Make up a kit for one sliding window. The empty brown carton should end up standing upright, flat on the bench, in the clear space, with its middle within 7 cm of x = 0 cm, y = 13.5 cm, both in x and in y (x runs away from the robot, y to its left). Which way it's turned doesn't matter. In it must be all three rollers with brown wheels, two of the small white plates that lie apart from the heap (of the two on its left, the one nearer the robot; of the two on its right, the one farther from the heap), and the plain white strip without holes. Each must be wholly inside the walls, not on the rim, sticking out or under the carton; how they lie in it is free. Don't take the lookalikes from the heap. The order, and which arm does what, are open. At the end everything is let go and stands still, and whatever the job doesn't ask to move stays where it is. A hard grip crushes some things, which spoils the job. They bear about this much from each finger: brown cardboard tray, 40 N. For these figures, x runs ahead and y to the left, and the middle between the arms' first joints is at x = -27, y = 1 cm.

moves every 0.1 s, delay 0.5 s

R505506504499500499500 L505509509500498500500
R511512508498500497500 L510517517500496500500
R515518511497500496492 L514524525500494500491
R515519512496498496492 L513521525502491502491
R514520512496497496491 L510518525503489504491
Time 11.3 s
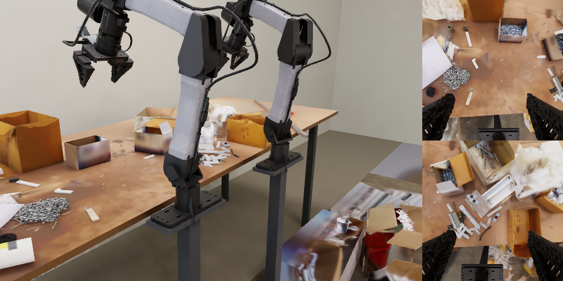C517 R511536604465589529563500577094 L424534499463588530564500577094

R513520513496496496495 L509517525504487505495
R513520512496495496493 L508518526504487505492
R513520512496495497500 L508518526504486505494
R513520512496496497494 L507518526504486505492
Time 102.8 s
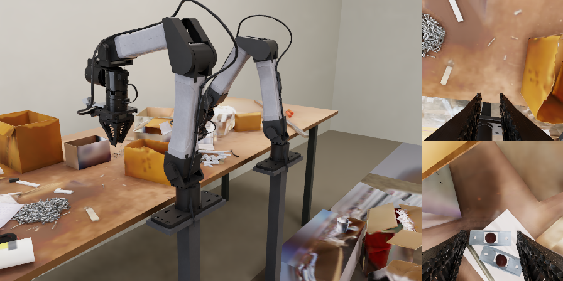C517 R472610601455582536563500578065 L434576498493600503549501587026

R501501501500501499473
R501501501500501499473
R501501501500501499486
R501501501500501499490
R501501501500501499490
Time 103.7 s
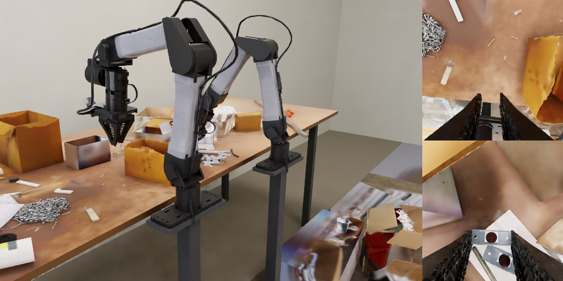C517 R472611601455582536562500578050 L434576498493600503549501587026

hold
R501490500
R501479500500499499490
R499468495500491497490
R497458489500483496490
R489454479501476497490
R486458468501472497490
R486466458500471495490
R486470453499470495490
R486468453499470496490
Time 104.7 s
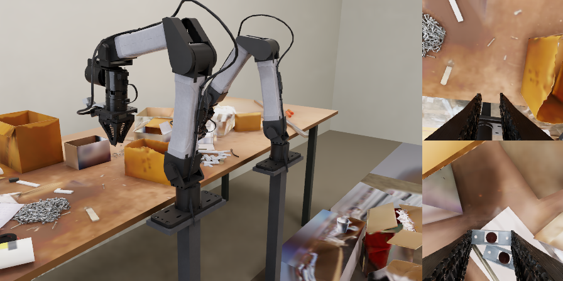C517 R473607600458584535559496581050 L434576498493600503549501587026

R486466455499471497490
R486464455499471497490
R486464454499471497490
R488464454499471496490
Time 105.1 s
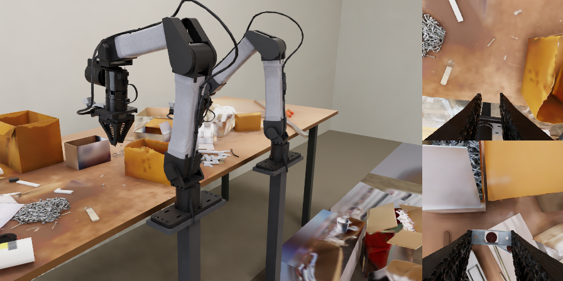C517 R469600591456586525537492593050 L434576498493600503549501587026

R490467453498471496490
R492471453498472495490
R493476452497472493490
R494481451497472492490
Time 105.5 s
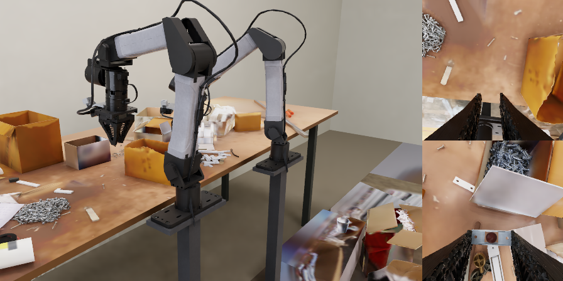C517 R464594579456589514511490599050 L434576498493600503549501587026

R495484451497472491490
R496486451497471491490
R496487451497471492490
R497490451497471492490
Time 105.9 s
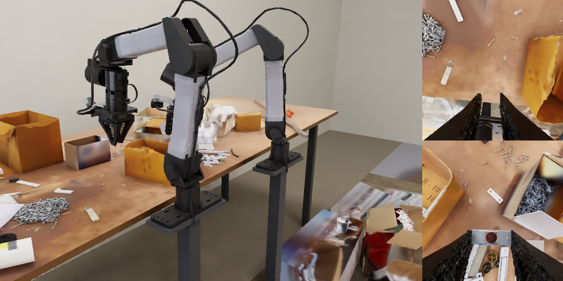C517 R459585566456590504484488598050 L434576498493600503549501587026

R498492451497471492490
R498497453497471491490
R499501456497471491490
R502508463497471491490
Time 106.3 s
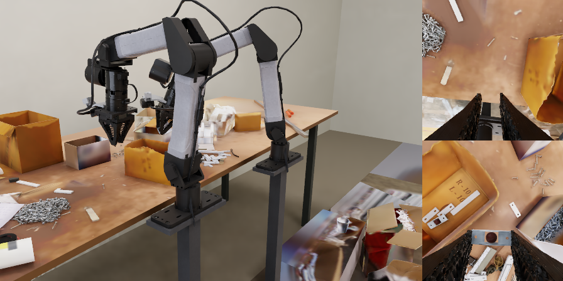C517 R454582553463593495458489590050 L434576498493600503549501587026

R505513468497471491490
R508520477497473491490
R508524482497474492490
R508526487496481494490
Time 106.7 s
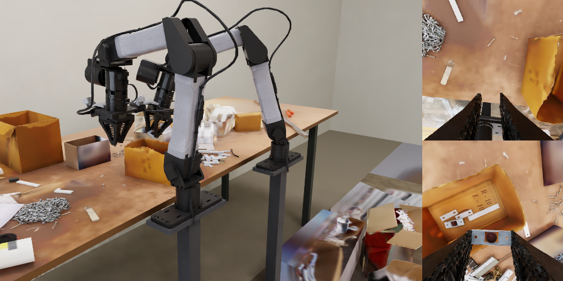C517 R450583540471595488435490576050 L434576498493600503549501587026

R507523489495488497490
R506520489494493499490
R504513490494495499490
R500510490494496500490
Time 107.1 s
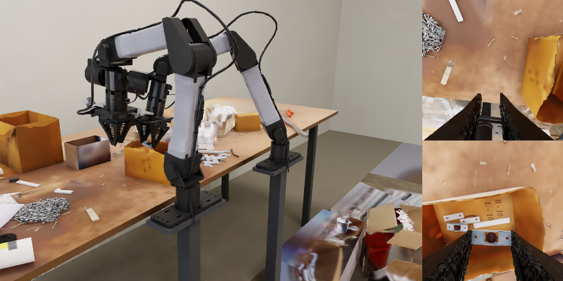C517 R450592534483597484418495558050 L434576498493600503549501587026

R499509490494497501490
R501511490495497500490
R503511490495497499490
R502510490495497499490
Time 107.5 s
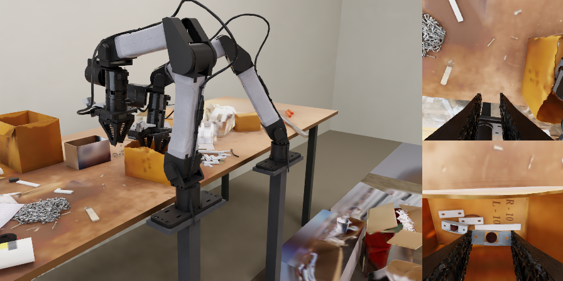C517 R452600534489598484414499551050 L434576498493600503549501587026

R503509490495497499490
R503509491495497499490
R504508490495497499490
R504505490495498499490
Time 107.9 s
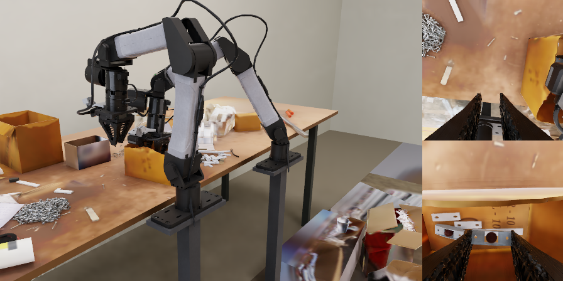C517 R451603534488598483414498550050 L434576498493600503549501587026

R504503490495498499490
R503501490495498499490
R504500490495498498490
R504500491495498498514
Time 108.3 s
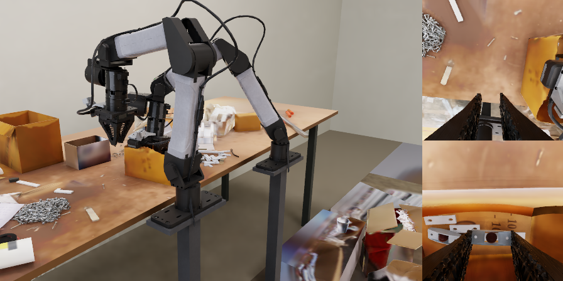C517 R451606534487598483414497550050 L434576498493600503549501587026

R505500491495498498511
R504499492495498498508
R504500494496498498500
R503500496
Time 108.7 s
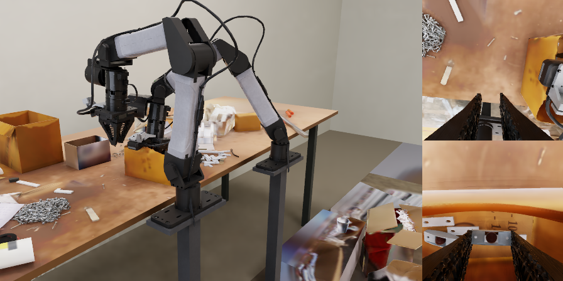C517 R451607534487598483414497550050 L434576498493600503549501587026

R502500498
hold
hold
hold
